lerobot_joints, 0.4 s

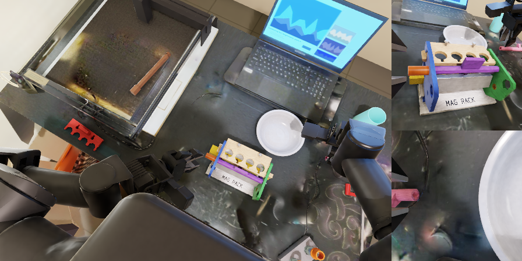R joints -63 -29 96 -52 10 27 62, 533 -334 50, 2 -26 -97, 100 7 0, 35. L joints 11 52 -57 -140 -45 47 -16, 273 76 147, 63 -45 -63, -72 -4 -69, 33. Camera 166 16 899, 24 13 -96, 49 -87 0
{"right_j1.pos": -62.7, "right_j2.pos": -29.1, "right_j3.pos": 96.0, "right_j4.pos": -51.8, "right_j5.pos": 10.3, "right_j6.pos": 27.2, "right_j7.pos": 62.3, "right_grip.pos": 33, "left_j1.pos": 11.5, "left_j2.pos": 52.2, "left_j3.pos": -57.2, "left_j4.pos": -140.5, "left_j5.pos": -44.8, "left_j6.pos": 46.8, "left_j7.pos": -16.4, "left_grip.pos": 31}

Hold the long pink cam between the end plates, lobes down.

{"right_j1.pos": -62.7, "right_j2.pos": -29.1, "right_j3.pos": 96.0, "right_j4.pos": -51.8, "right_j5.pos": 10.3, "right_j6.pos": 27.2, "right_j7.pos": 62.2, "right_grip.pos": 33, "left_j1.pos": 11.7, "left_j2.pos": 54.9, "left_j3.pos": -55.2, "left_j4.pos": -143.7, "left_j5.pos": -43.5, "left_j6.pos": 47.9, "left_j7.pos": -18.4, "left_grip.pos": 31}
